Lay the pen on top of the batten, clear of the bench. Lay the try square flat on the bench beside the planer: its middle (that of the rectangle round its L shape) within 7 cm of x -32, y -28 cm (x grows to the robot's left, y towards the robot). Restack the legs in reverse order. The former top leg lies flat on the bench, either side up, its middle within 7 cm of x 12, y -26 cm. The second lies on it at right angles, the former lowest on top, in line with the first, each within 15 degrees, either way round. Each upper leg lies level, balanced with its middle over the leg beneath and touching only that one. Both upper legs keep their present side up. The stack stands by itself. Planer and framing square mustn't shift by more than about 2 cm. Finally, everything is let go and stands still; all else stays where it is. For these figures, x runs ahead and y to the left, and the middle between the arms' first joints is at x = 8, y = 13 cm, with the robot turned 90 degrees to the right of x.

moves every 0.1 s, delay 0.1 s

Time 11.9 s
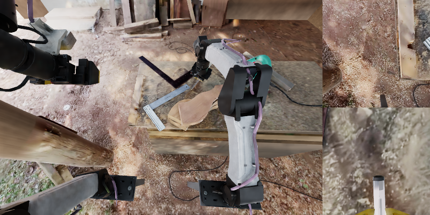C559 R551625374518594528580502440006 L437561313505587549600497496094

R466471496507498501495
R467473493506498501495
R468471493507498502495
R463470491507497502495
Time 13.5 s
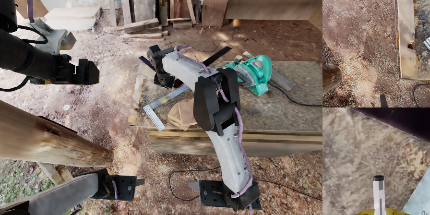C559 R500623359506594535591508460006 L437561313505587549600497496094

R469465488506496505495
R467464488506495506495
R460463486506494506495
R465465487505494506495
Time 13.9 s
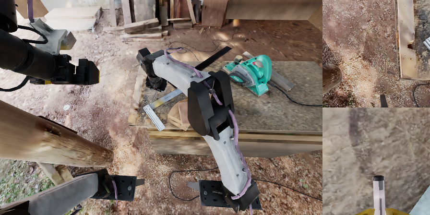C559 R490622355503593536594510466006 L437561313505587549600497496094

R464471485504493506495
R466480483502493505495
R462484482501492505495
R466485485501493505495
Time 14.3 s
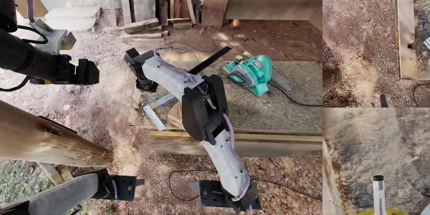C559 R478618351497592539595514474006 L437561313505587549600497496094

R465496484501492505495
R467507482499491504495
R465512483499490504495
R470520486499489504495
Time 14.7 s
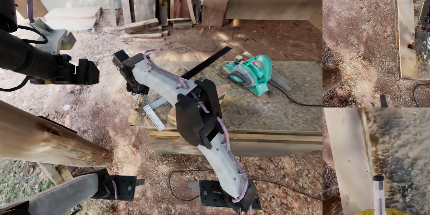C559 R468617346490591540597518482006 L437561313505587549600497496094

R477522490499489504495
R484520494500490504495
R488511499501492505495
R489507500502494505495
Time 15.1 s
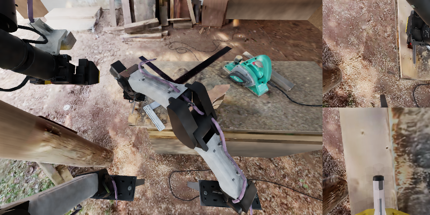C559 R462625342486592536598519490006 L437561313505587549600497496094

R491504501502495504495
R493503501502496503495
R494500501502497503495
R495502500501497502495
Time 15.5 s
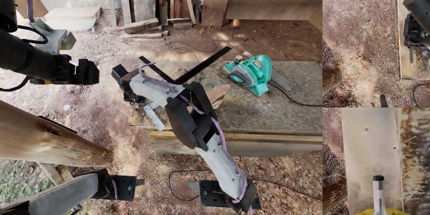C559 R461629342483591537597521492006 L437561313505587549600497496094

R496504499500497502495
R496505499500498502495
R497505498
R498503498
